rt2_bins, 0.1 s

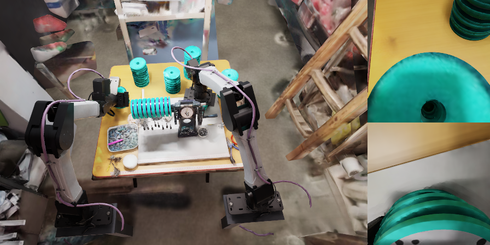R 456 -154 31, 10 -2 -99, -25 -97 0, 87. L 519 223 50, 73 -13 -67, -17 -99 0, 81. Camera -129 -49 878, 50 -3 -87, -7 -100 -1

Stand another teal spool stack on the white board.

0 130 127 137 127 127 131 101 121 129 134 128 129 127 101
